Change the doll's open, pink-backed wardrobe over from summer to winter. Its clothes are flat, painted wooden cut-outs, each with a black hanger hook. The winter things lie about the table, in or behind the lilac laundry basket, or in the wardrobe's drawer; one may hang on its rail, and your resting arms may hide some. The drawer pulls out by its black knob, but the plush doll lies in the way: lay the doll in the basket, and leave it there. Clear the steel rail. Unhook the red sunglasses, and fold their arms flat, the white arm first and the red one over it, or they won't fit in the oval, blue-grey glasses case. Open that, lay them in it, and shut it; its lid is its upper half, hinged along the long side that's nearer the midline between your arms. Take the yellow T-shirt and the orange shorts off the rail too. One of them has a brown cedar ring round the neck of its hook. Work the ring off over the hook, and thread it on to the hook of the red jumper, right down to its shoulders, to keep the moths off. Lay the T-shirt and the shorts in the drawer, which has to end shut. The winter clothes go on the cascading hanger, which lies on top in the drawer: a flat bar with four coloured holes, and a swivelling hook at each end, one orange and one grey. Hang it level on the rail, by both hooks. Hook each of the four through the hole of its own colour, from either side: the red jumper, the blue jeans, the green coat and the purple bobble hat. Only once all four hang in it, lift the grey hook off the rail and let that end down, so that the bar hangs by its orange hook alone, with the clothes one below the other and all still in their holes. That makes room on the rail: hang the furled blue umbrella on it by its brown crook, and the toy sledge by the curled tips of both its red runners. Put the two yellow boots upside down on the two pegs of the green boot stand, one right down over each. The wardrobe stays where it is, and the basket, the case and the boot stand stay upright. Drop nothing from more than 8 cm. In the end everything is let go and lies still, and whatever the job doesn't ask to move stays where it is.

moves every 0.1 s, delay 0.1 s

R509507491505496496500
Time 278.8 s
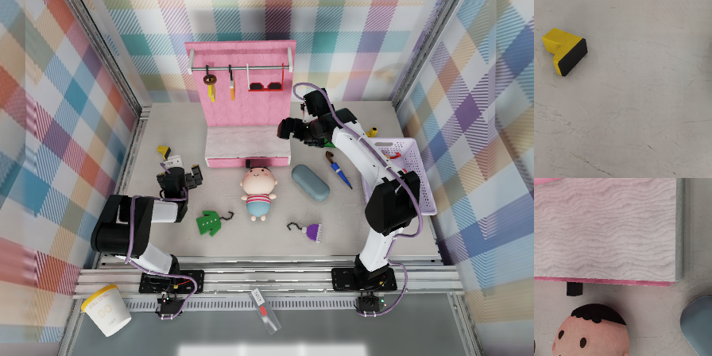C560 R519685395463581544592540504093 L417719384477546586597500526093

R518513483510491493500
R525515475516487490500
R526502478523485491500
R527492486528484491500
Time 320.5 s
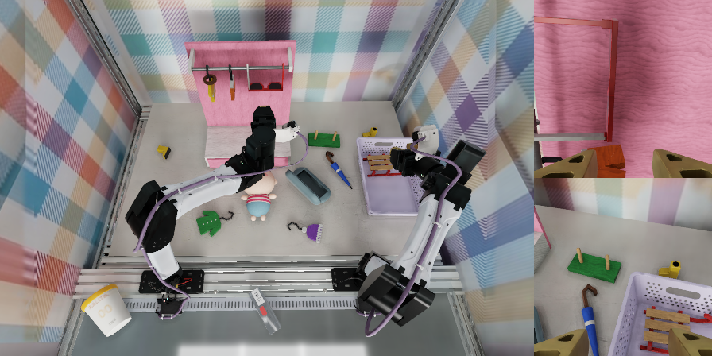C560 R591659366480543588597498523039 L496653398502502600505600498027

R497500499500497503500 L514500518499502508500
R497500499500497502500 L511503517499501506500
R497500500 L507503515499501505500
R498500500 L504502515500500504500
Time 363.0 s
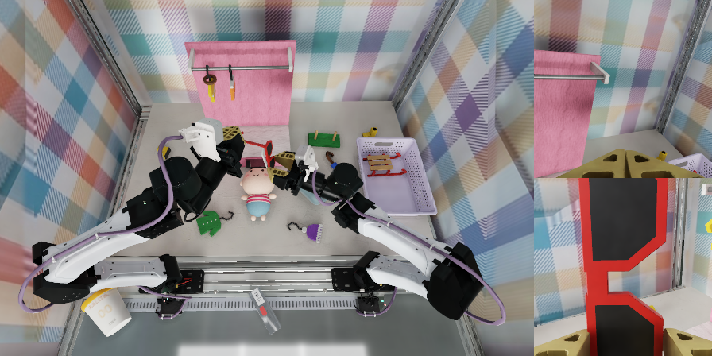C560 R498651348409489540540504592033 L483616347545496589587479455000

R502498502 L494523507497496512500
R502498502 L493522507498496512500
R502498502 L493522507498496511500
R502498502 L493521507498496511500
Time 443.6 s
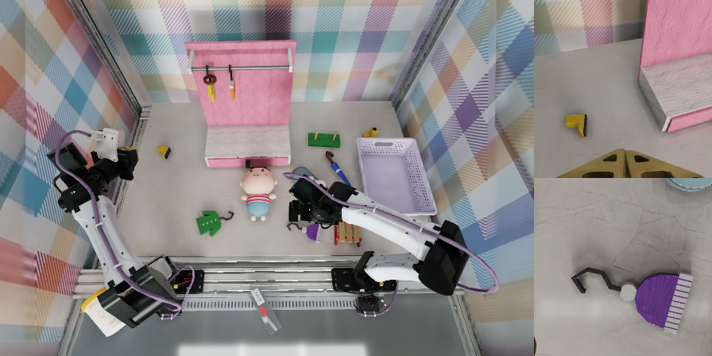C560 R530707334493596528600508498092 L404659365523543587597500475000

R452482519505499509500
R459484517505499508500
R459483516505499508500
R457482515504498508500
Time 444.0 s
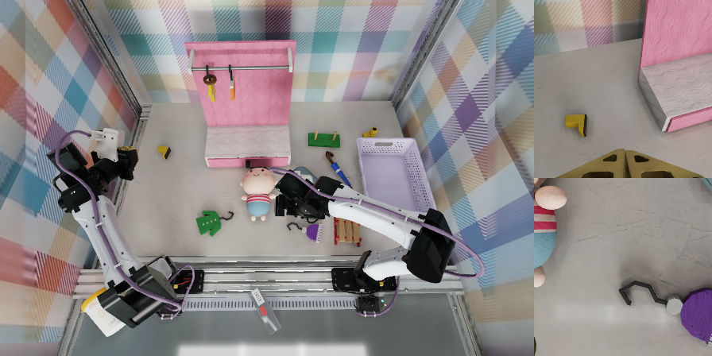C560 R518705338488594530599513500092 L404659365523543587597500475000

R451481516504498508500
R459484514504498508500
R459485513504498507500
R458485512504498506500
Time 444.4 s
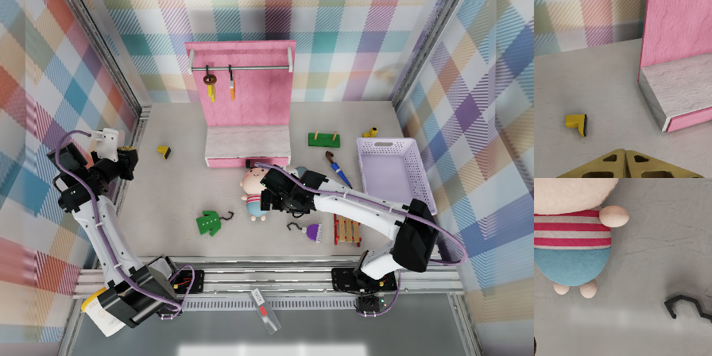C560 R506702342483593532598517502092 L404659365523543587597500475000

R454484513504497506500
R458485512504497506500
R470495511503499503500
R478502510501500501500
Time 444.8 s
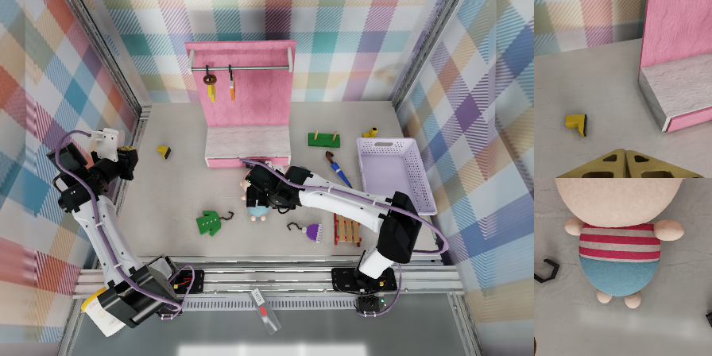C560 R496700344479592533598520506092 L404659365523543587597500475000

R484507509500500499500
R486506509
R487502508501500500500
R488500508
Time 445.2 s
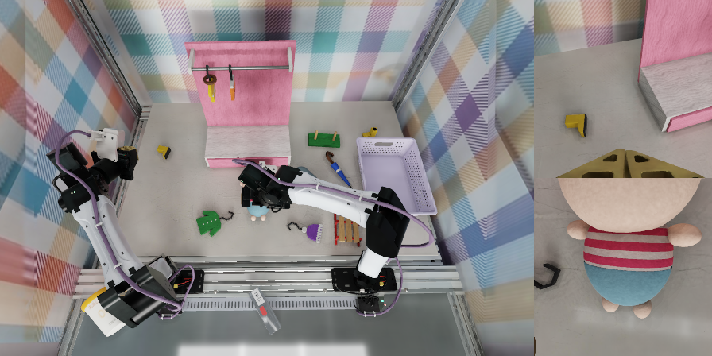C560 R493704346482593531598517505092 L404659365523543587597500475000

R487500509502500501500
R488502508501500500500
R488502508
R490499507
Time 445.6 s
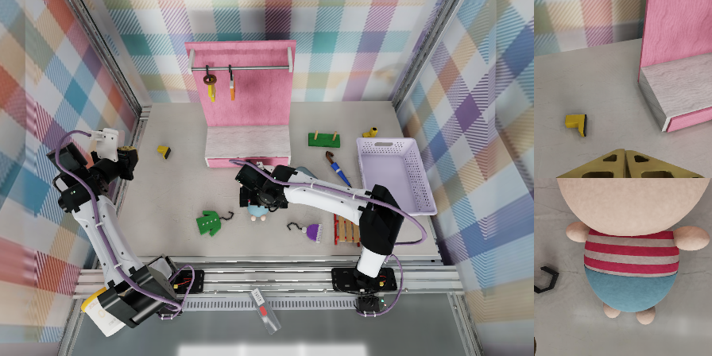C560 R491706347484594530599515505092 L404659365523543587597500475000

R492497506
R492495506
R492495506
R492495506
R492495506
R492495506
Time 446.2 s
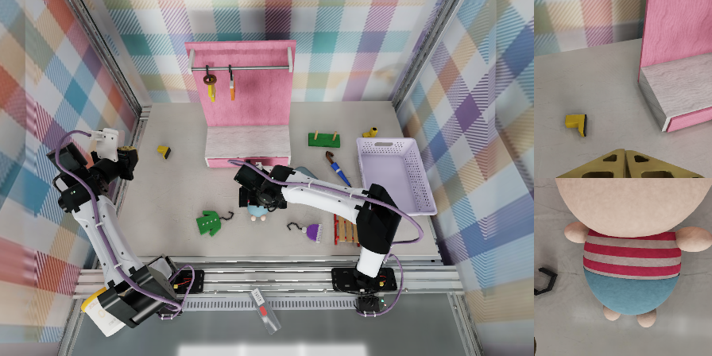C560 R491706347484594530599515505092 L404659365523543587597500475000

R493496505
R495497504
R498499502
hold
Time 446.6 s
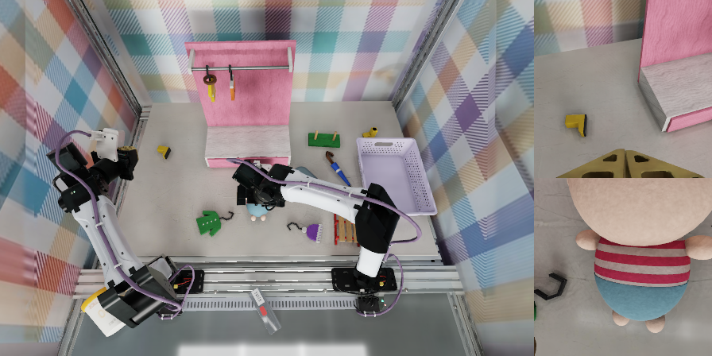C560 R489705348483593531598517505092 L404659365523543587597500475000

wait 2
R500515504498501496500
R500529507496502493500
R500539509494502491500
R502538508494502491500
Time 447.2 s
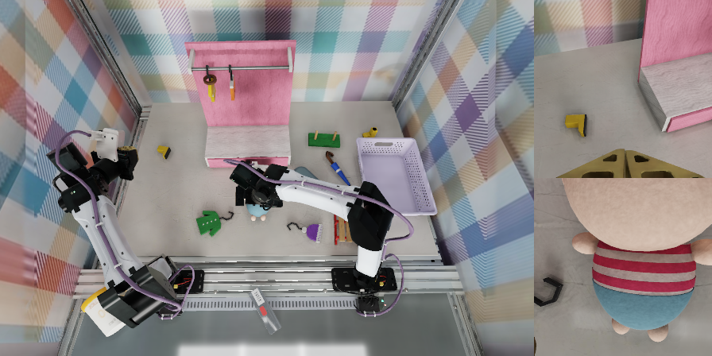C560 R488711349486595529599513505092 L404659365523543587597500475000

R503528509496502493500
R502519509497502496500
R502514507498502497500
R503509505498502498500
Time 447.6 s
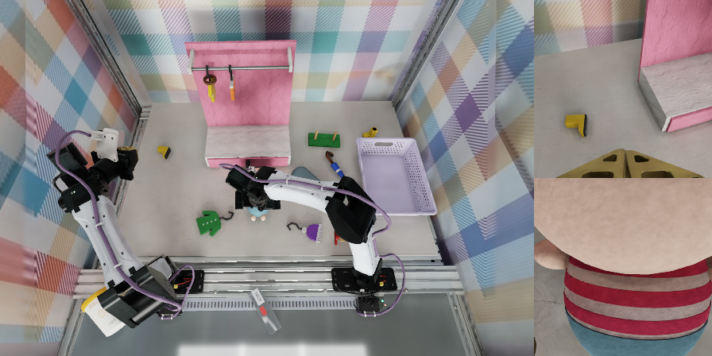C560 R488721351494597525600505503092 L404659365523543587597500475000

R504509504498502497500
R505509505498502497500
R505511504498502497500
R507512504497502497500
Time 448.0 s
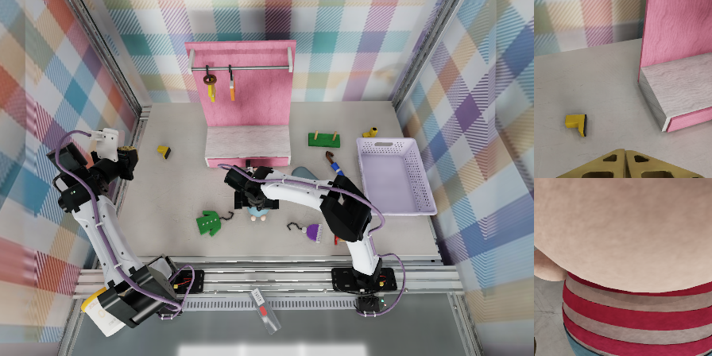C560 R487724351496597524600504502092 L404659365523543587597500475000

R506512503497502497500
R505511504497502497500
R505509503498501497500
R505506502498501498500
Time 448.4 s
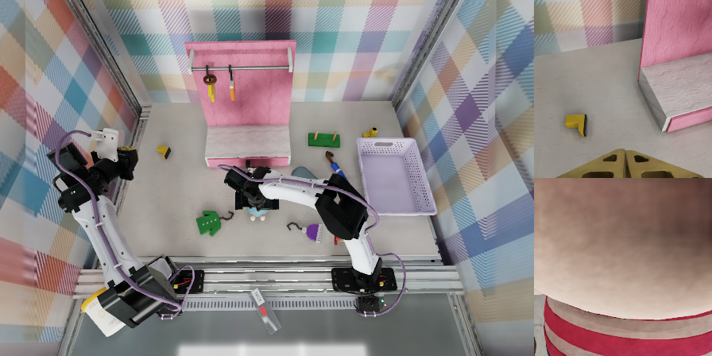C560 R488726352498597523600502502092 L404659365523543587597500475000

R506503501
R505502501
R506503501
R506503501
R506503501
R506503501
R506503501
R505503500
R504502499
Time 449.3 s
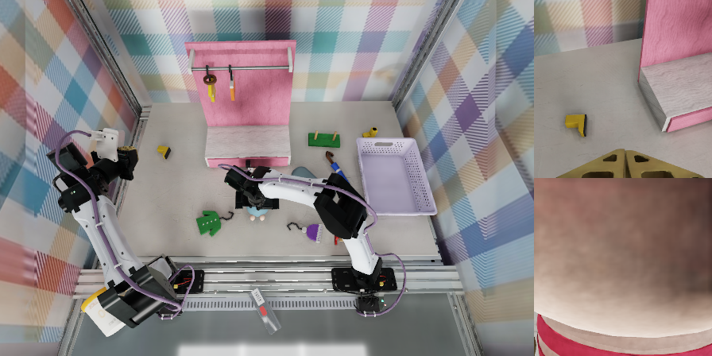C560 R488727353499597523600501501093 L404659365523543587597500475000

R503502498
R503502498
R503502498
R503502498
R502501498
R502501498
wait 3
R501502499
R501505499499500499500
R501504499
R501504499
R500502499499500499460
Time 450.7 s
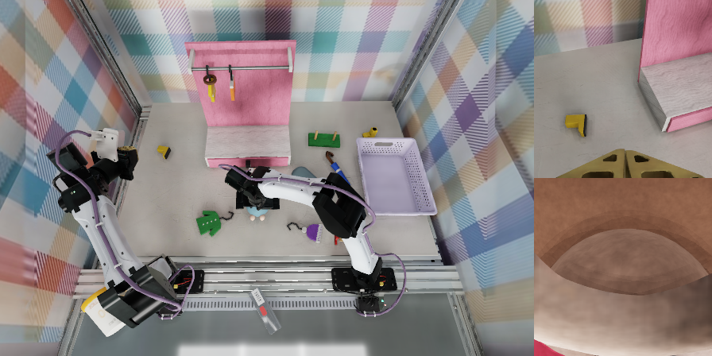C560 R488728353500597522600500501093 L404659365523543587597500475000

R500501499499500500460
R500501499499500500460
R500500499499500500460
R500500499499500500460
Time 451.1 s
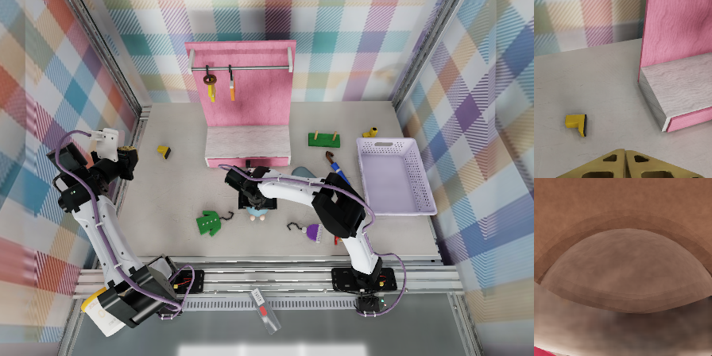C560 R488728353500598522600500501076 L404659365523543587597500475000

R500500499499500500460
R500500499
hold
hold
hold
hold
R501500498
R501500498
R501500498
R501500498
R501500498
R501500498
R501500498
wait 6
R501485499
R501470499
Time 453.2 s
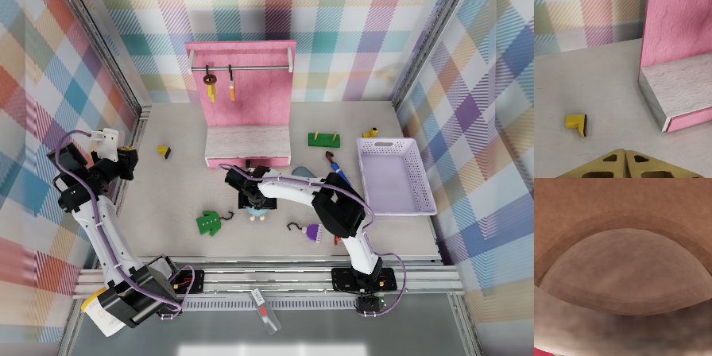C560 R488728353500598522600500500076 L404659365523543587597500475000

R501447499
R500428501
R504417502
R512413500
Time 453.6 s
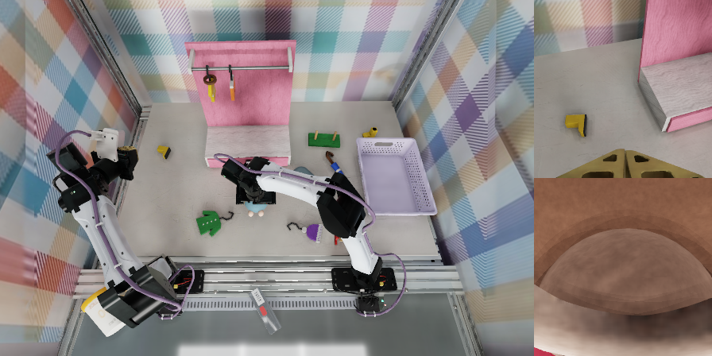C560 R486713354500598520600500501076 L404659365523543587597500475000

R530433499
R546455500
R556472502
R543483503
